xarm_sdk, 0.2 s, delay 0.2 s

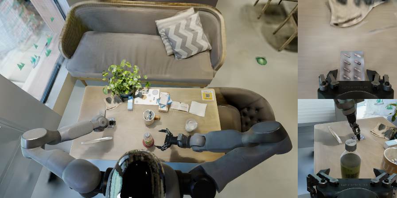R 262 -55 187, 21 79 -57, 97 -26 -1, 100. L 418 316 10, 31 1 -95, 1 -100 0, 69. Camera 12 -33 1296, 44 3 -90, 3 -100 -2
right.set_servo_cartesian([261.8, -55.2, 187.1, -179.3, -55.0, 74.4])
right.set_gripper_position(831)
left.set_servo_cartesian([417.9, 315.7, 9.8, -179.8, -18.0, 0.5])
left.set_gripper_position(578)

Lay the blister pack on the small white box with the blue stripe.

right.set_servo_cartesian([261.9, -55.2, 187.2, -179.5, -54.9, 74.5])
right.set_gripper_position(838)
left.set_servo_cartesian([418.5, 315.2, 9.1, -179.8, -18.0, 0.5])
left.set_gripper_position(434)
